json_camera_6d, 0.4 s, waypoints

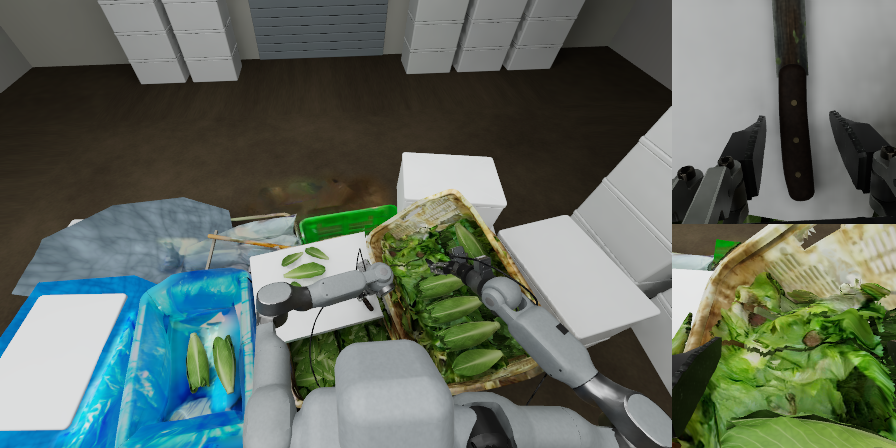R 371 115 1118, -26 -25 93, 94 -28 19, 100. L 121 308 1291, -7 46 88, 87 -41 28, 41. Camera 1622, -1 -62 -78
{"right": {"position": [0.371, 0.115, 1.118], "rotation": [-0.216, -0.926, -0.309, 0.940, -0.282, 0.191], "gripper": 0.100}, "left": {"position": [0.121, 0.308, 1.291], "rotation": [-0.490, -0.786, 0.376, 0.869, -0.407, 0.281], "gripper": 0.041}}

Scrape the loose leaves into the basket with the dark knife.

{"right": {"position": [0.371, 0.115, 1.118], "rotation": [-0.216, -0.926, -0.309, 0.940, -0.282, 0.191], "gripper": 0.100}, "left": {"position": [0.120, 0.317, 1.303], "rotation": [-0.489, -0.787, 0.376, 0.869, -0.405, 0.283], "gripper": 0.040}}
